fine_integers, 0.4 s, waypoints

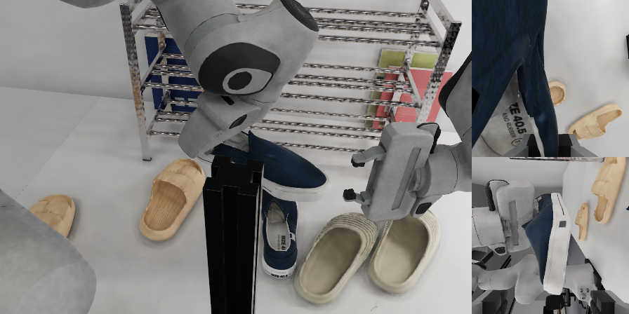R 313 -112 232, -30 95 0, 0 0 -100, 66. L 337 136 254, 6 46 -89, -88 45 17, 11. Camera -225 4 704, 76 12 -64, 16 -99 0
31305,-11150,23156,-15544,-2438,2414,6613,33671,13588,25381,-14130,24140,5398,1096

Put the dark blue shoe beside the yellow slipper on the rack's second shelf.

31324,-11185,23171,-15675,-2438,2379,6600,33429,13761,25571,-14195,24145,5317,0
